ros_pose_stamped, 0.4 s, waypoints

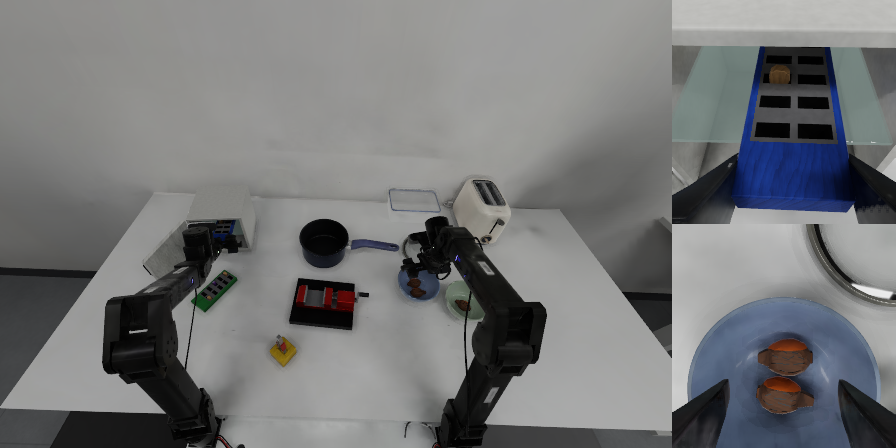R 405 -268 90, 24 6 -97, 23 -97 0, 62. L 493 379 112, 86 11 -50, 13 -99 1, 58. Camera -80 8 824, 68 -1 -73, 3 -100 3
right_pose: {position: {x: 0.4051, y: -0.2680, z: 0.0905}, orientation: {x: -0.986, y: -0.115, z: -0.121, w: 0.015}}
right_gripper: {position: 0.0619}
left_pose: {position: {x: 0.4927, y: 0.3795, z: 0.1124}, orientation: {x: -0.864, y: -0.057, z: -0.500, w: 0.029}}
left_gripper: {position: 0.0581}

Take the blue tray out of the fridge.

right_pose: {position: {x: 0.4052, y: -0.2679, z: 0.0907}, orientation: {x: -0.986, y: -0.115, z: -0.121, w: 0.015}}
right_gripper: {position: 0.0609}
left_pose: {position: {x: 0.3532, y: 0.3589, z: 0.1166}, orientation: {x: -0.860, y: -0.024, z: -0.510, w: 0.015}}
left_gripper: {position: 0.0474}
